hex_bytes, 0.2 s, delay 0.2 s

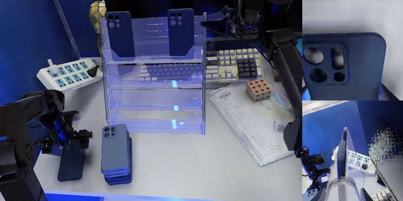R 94 465 693, -99 -4 15, 13 30 95, 41. L -345 750 475, 0 100 -1, 100 0 6, 71. Camera 766, -9 74 66, 99 12 0

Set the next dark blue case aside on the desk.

800800800800800800B568047FF801800800800000
